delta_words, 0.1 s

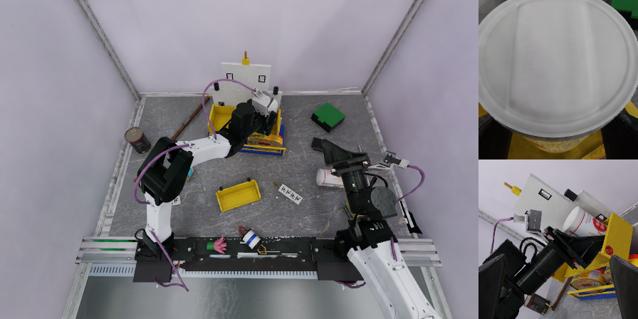R 247 569 357, -14 -24 96, 50 82 28, 83. L 83 692 571, 60 24 76, 79 0 -62, 64. Camera 857, -3 87 49, 100 3 0

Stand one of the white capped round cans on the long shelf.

R right 0 open 1 L left 1 down 6 near 1 tipleft 1 close 41
